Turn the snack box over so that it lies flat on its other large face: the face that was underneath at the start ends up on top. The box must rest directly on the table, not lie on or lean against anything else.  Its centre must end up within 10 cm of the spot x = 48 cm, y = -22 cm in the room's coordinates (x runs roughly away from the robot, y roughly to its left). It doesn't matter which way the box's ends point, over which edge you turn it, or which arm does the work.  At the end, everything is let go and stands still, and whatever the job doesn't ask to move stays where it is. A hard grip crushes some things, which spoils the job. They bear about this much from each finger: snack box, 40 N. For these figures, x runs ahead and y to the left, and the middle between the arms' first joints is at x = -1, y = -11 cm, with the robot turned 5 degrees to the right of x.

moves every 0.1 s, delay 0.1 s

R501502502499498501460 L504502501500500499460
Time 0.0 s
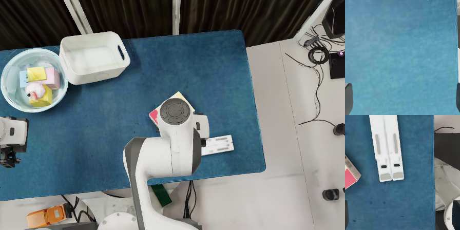C575 R505785301503600495506495400085e510698186 L383785298501600498501498400085e384697182

R502504505499496502460 L507504502501500498460
R504510512497490505460 L518510505502499495460
R507516519495484508460 L529516507503498492460
R509525530492476513460 L545526510505497488460
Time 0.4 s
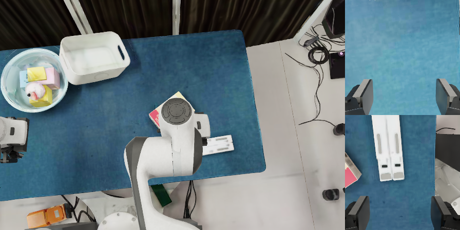C575 R506786301502600495511495401047e510697188 L384785299503600499501499400048e384697182

R510532539490470516460 L555535512505496486460
R511540550489464521473 L567543514506495483467
R512546557489460524489 L574548515506494481483
R515550562491458526500 L578551516505494480495
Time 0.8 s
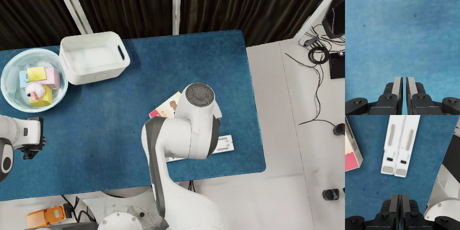C575 R510793309488599488542494410002e513692204 L401792304519598508504507400003e381696185

R517552565493457527500 L579553517505494479500
R518552565495457528500 L578553518505495479500
R517550564497457530499 L576554519505496480500
R517549564500458532499 L573555520505496481499
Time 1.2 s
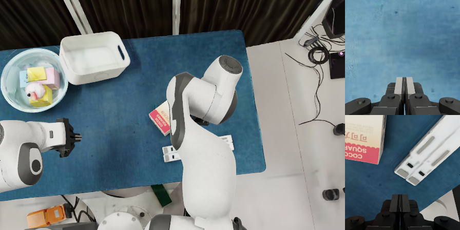C575 R515806325468591475577510437001e513692237 L426804309542589518512514402001e377692199

R519548564502460534499 L572555522505496482499
R521549563505462536499 L572552526505497483499e561504593
R515536547503474526499 L559541527505497487499e557507574
R514536547505475527499 L566544531506496485499e565514574
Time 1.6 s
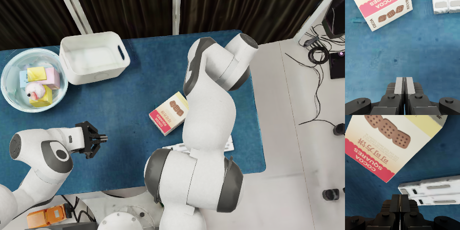C575 R520819341453579462588539472001e514706269 L445815311558578523518515403001e382690220

R511532545507476529499 L569546529506497484499
R510530548509475532499 L570547527505498484499
R512529545508479530499 L559544524504498487499
R512529540507482526499 L548538521503498489499
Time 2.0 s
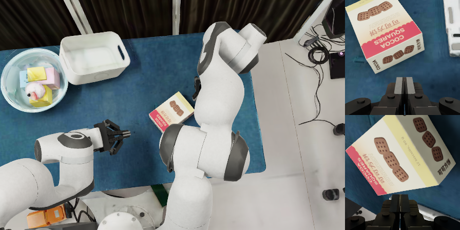C575 R524827352443568454578563496001e522724286 L464825317570565530525517405001e397694237

R509525531506487520499 L535528517503499492499
R505518524505490515499 L525518512502499495499
R501510517503494510499 L515510508502499497499
R499503511502497506499 L510504505
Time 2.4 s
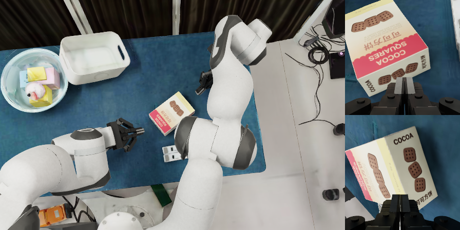C575 R527834360437559450564576509001e530742294 L473833321574559532527517405001e406699247

R498500508501498504499 L507502502
R498499505501499503499 L505502501
R499500503501499503499 L505503500
R499501502500499503499 L504503500
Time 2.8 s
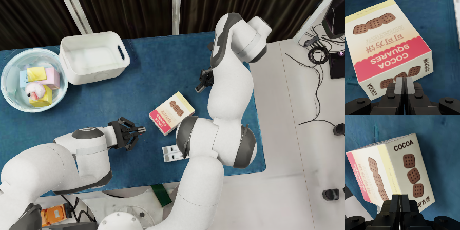C575 R527834362437559449563577511001e531746295 L474833322575558532528517405001e407700248

R499502501 L504504500
R500503501 L503504500
R500503501 L501504500
L501503501
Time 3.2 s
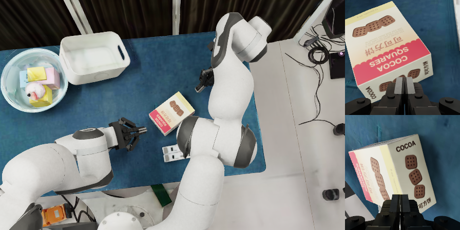C575 R527834362436557448561578511001e531748296 L475833322575557533528518406001e407700248

hold
R499498500
R499498500
hold
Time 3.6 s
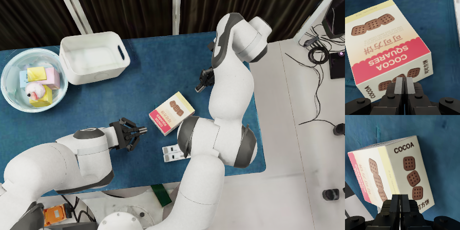C575 R527835362436557448561579512001e532749296 L476834322575557533528518406001e408700249

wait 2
R499508499 L500509500
R498518498 L500518501
R493530494 L505529505
R488542491 L510538509
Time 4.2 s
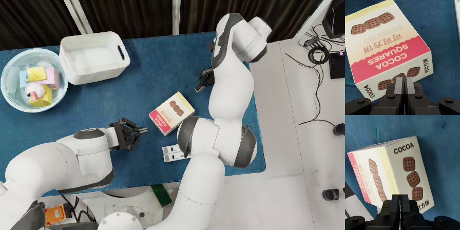C575 R527836362436557448560579511001e532749296 L476836322575557533528518406001e409701250

R484540487 L514536515
R481534483 L517532518
R482520484 L518521517
R484509486 L517510515
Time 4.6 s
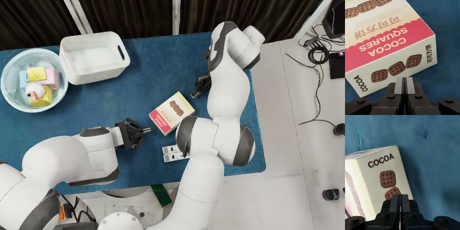C575 R523847359435556448560580510001e531751297 L479845325575557533528517406001e414707256

R489500490 L512503510
R494495493 L506499505
R497494494 L502498502
R498496495
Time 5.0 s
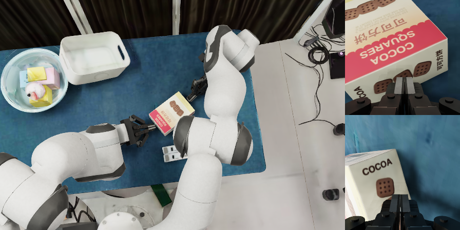C575 R520849357435555447560580510001e529750297 L483847328575557533528518406001e417710259

R498498495
R498499495
R498499495
R498499494
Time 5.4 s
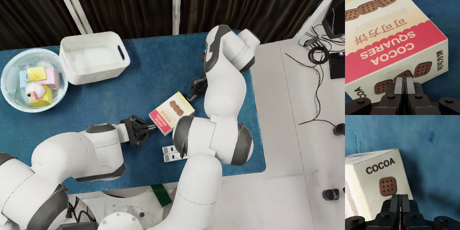C575 R520848357436557449560579511001e529748296 L483847328575557533528518406001e417710259

R499500495
R500501497
R502502498
R502502500 L500498500
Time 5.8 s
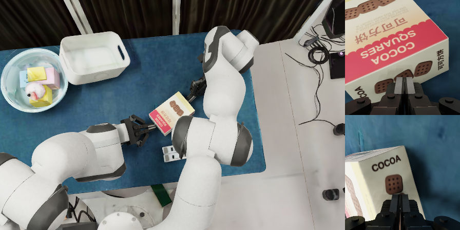C575 R519848356436557449561579511001e528745296 L483847328575557533528518406001e417710259

R502502501 L499498500
R501501501 L499498500
R501501502 L499498499
R500501502 L499498499
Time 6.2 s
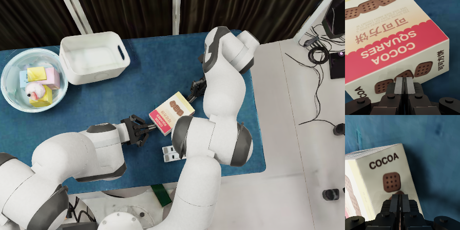C575 R519848356436557449561579511001e528745296 L483847328575558533528518406001e417710259

R501501502 L499498499
R501501502 L499498499
R501501502
R501501502
R501501501
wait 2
L499500498
R496501497 L503500502
R491501494 L508499505
R488501491 L511499507
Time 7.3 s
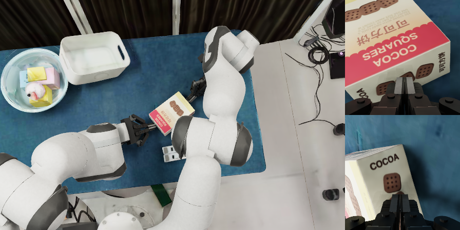C575 R519848356436557449561578512001e528745296 L483847329575557533528518406001e417710259

R486501489 L514499510
R489498489 L513499509
R491496490 L512498509
R492488490 L511491509
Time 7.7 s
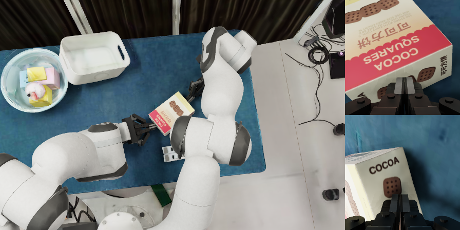C575 R518849356437557448561578512001e527745296 L484847329574558533529517406001e418710258

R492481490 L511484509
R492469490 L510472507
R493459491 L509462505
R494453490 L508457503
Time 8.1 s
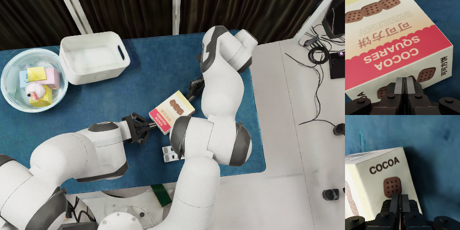C575 R518846356437559449562578513001e527743295 L484844330574559534530517406001e417709257

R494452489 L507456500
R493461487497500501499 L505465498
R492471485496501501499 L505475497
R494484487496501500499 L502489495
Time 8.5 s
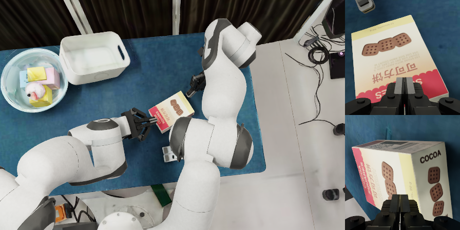C575 R518835357437559450560578515001e526738293 L485832331574557535530518406001e413704252

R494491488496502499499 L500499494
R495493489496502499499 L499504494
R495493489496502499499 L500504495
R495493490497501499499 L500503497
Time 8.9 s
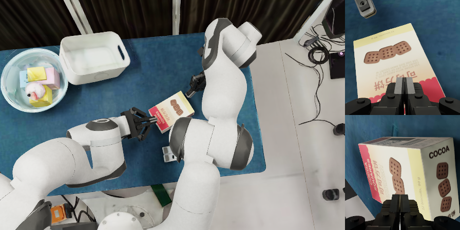C575 R518833356436558449560579515001e526736292 L485830331575557534529518406001e411703251

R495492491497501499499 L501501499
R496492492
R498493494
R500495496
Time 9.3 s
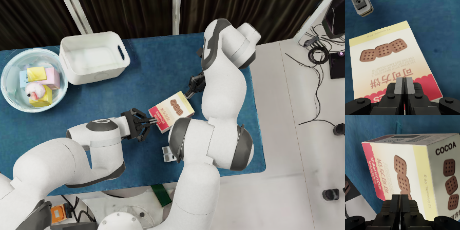C575 R517832355436557448560579512001e526735292 L485830330575558533528518406001e411703251

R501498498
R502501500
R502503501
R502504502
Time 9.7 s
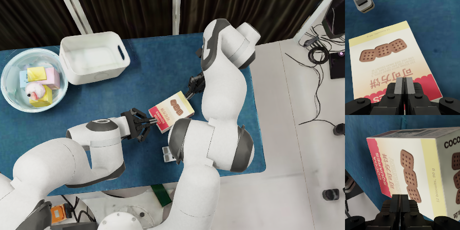C575 R516831354436557448561579512001e526733291 L485830330575558533528518406001e411703251

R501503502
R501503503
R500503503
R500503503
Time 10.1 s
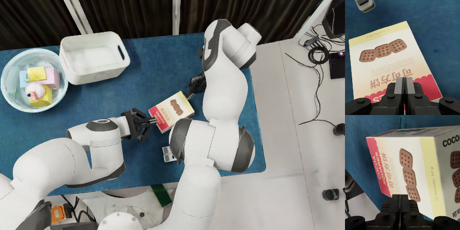C575 R517831353436557448561579512001e526733291 L485830330575558533528518406001e411703251

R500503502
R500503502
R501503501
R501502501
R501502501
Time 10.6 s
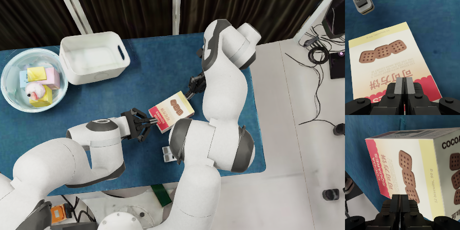C575 R517831354436557448561579512001e526733291 L485830330575557533528518406001e411703251

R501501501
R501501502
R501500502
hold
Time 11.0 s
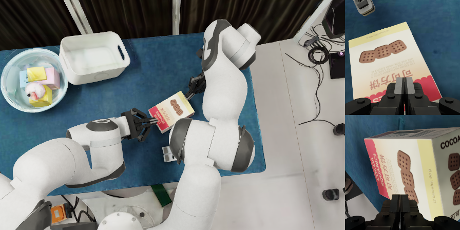C575 R517832354436557448561579512001e526733291 L485830330575557533528518406001e411703251

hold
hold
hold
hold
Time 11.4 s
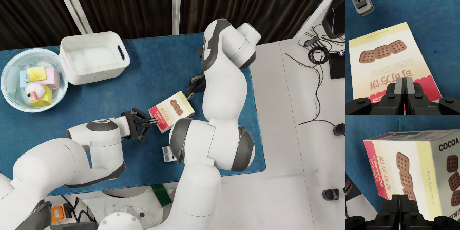C575 R517832354436557449561578512001e527734291 L485830330575557533528518406001e411703251

hold
R515501508500501501499 L485503493500498500499
R531503517501502501499 L471504486501497501499
R532513517501504502499 L468514485502496501499
R527523514502505502499 L471520486504495501499
R512537505502505503499 L483529494506494501499
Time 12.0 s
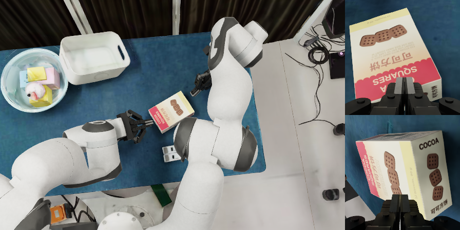C575 R524833358435558451561578512001e530738292 L480834329574559534530517406001e411703251

R497546498503505504499 L494538501506493502499
R485541496504504504499 L503539507505495502499
R479532495504504505499 L509537510505496503499
R478515493503503504499 L513526513504497502499
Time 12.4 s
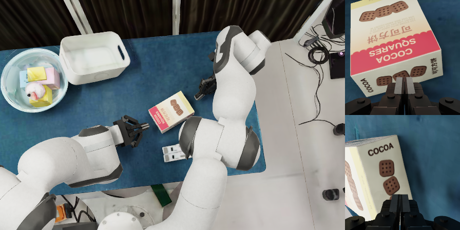C575 R526846357433558453561578510001e533744294 L477842328572557540535520408001e413705254

R480503493503503503499 L515515514504498502499
R485496496503503503499 L511507511503498502499
R488492498503502502499 L507502508503498502499
R491491498503502502499 L502501504503498502499
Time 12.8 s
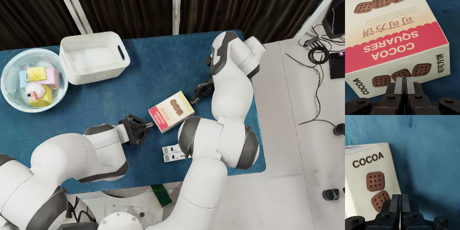C575 R523851355432557454560579509001e532745294 L481847331572557540535521409001e417710258

R491491499503502502499 L500502502503498502499
R492491498503502502499 L499503501502498503499
R491491498503502502499 L499503501502498503499
R493493496502502501499 L500503500502498502499
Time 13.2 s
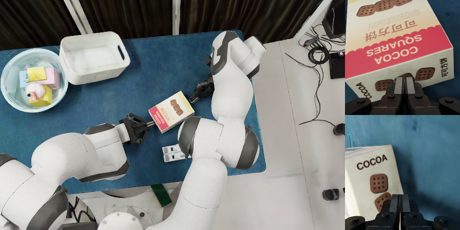C575 R522850356431557455559580510001e532744294 L481846331571557541535522409001e418710258

R494496494 L500503500
R496500493 L500502500
R498504494 L499502501
R501505496 L499500502
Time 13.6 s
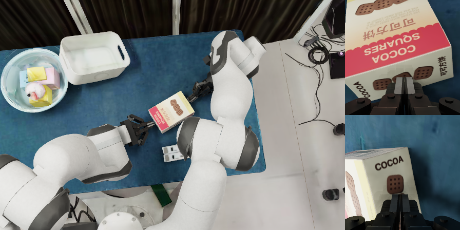C575 R520847356430557457559580511001e531741293 L481847331570557543536524410001e418710258

R502504499 L499499502
R502502501
R501501502
R500501503
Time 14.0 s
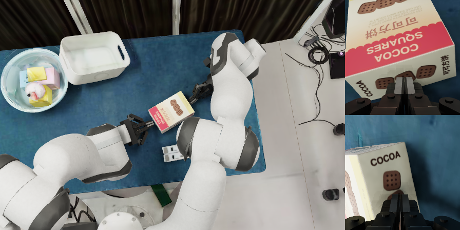C575 R520848354430557457559580510001e531740293 L481847331570557543536524410001e418710258

R500501503
R500501503
R501501503
R501501502
R501501502
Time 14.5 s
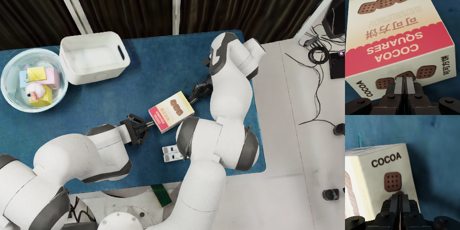C575 R520848355430557457559580510001e531740293 L481847331570557543536524410001e418710258

R501502501
R501502501
R501502500
R501502500
hold
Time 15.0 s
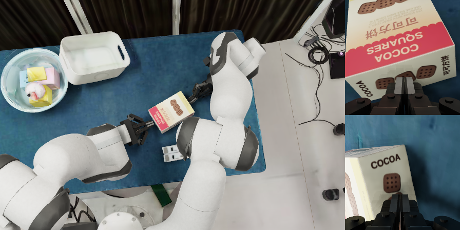C575 R520848355430557457559580510001e531741293 L481847331570557543536524410001e418710258

hold
hold
hold
R500498499
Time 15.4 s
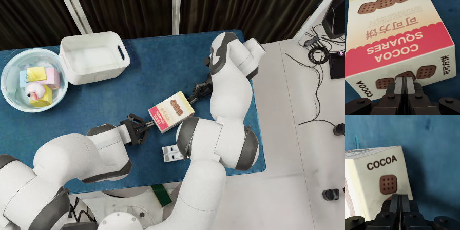C575 R520849355430557457559580510001e531741293 L481847331570557543536524410001e418710258

hold
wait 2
R495499497 L505499502
R490498494 L510498505
R487498492 L513498507
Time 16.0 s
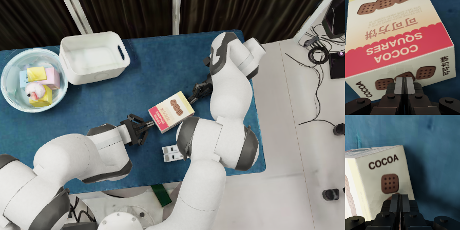C575 R520849355430557457559580510001e531741293 L482847331570557543536524410001e419710258

R483498490 L514499509
R485496491 L511500507
R486495491 L509500506
R487491492 L509494506
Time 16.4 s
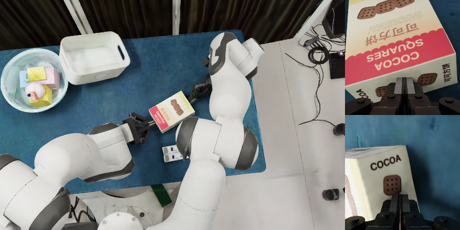C575 R519849355430557456559580510001e531741293 L483846332569558543536524410001e419710258

R487486492 L509490505
R489482493 L508485504
R490478494 L507481502
R490481493 L507481501
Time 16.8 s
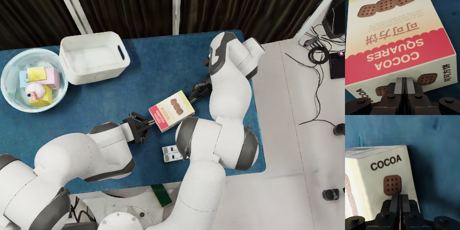C575 R520848355430557457559580511001e531740293 L483846333569558544536525410001e419710258

R489484491 L506483500
R489488490 L506485500
R489491489 L506487499
R489492489 L506488499
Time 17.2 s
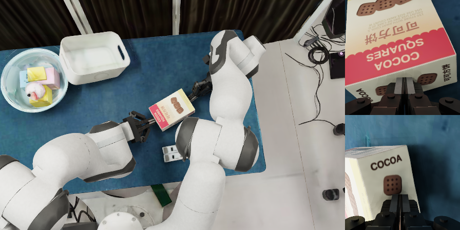C575 R520845356431558457559580512001e530738292 L483844334568558544536525410001e418710257

R489492489 L506489499
R489492490 L506489499
R490495490 L507490498
R490499490 L507492498
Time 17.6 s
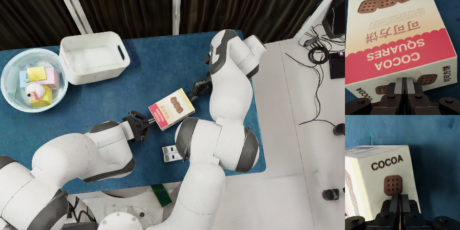C575 R520843355430558458559580512001e530737292 L483843334568558544537524411001e418709257

R490502490 L507493497
R490503490 L507493497
R490503491 L507493497500502498499
R490503491 L507492498500502498499
R490503491 L508492498500502498499
R490503492 L508492498500503498499
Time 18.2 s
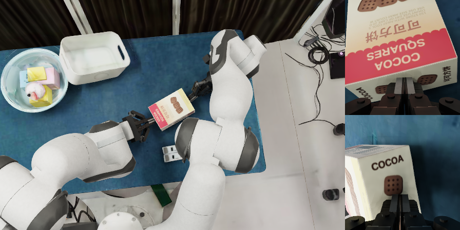C575 R520843355430558458559580512001e530736291 L483843334568559544538524411001e418709257

R490502492 L508492498500503498499
R490501493 L508492498501503498499
R490501493 L508492498501502498499
R490500493 L508492498501502498499
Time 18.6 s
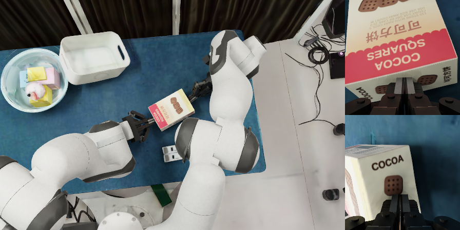C575 R519843355430558458560580511001e530736291 L482843334568559544538524410001e418709256

R490500493 L508492498501502498499
R490501494 L508492499501502498499
R490501494 L508492499501502498499
R490501494 L508492499501502498499
R490501494 L508493499501502498499
R490501494 L508493499501502498499
R490501494 L508493498501502498499
R490493494 L508485498501502498499
R490485494 L508477499501502498499
R490476493 L508468498501502498499
R491469493 L508462497501503498499
R489470492495502499499 L506463496497500496499
R488474491491505497499 L504467495494497493499
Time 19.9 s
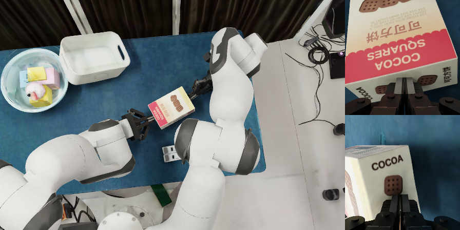C575 R519837356431559459560579511001e530733290 L482837334567559544538524411001e415706254

R483484490482512492499 L499478495485490488499
R479492490474518488499 L495488495478483483499
R473498491463527481499 L487494496467474477499
R469500492456534477499 L483497497459468472499
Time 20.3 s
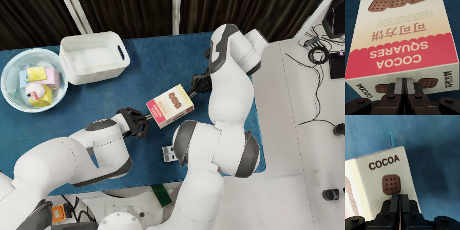C575 R518832355431559459568572489001e528729288 L481831334568559544553504415001e411703251

R465500492451539473499 L479496498454463468499
R462499491448541471499 L477494500452461466499
R460499491447542470499 L476492500452460465499
R459499491447543470499 L476491500452459464499
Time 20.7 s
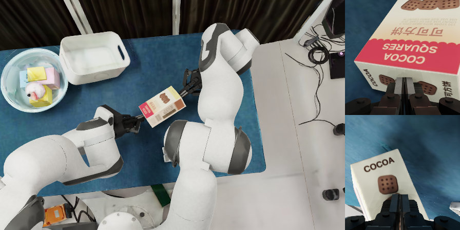C575 R510832356431558458567532433001e522728289 L472833333567561543574451454001e407701252

R459500491447543469499 L476492499452459464499
R459501492447543468499 L476492499451459464499
R459502493449542469499 L475491497451459464499
R468502494463531477499 L486491496466472473499
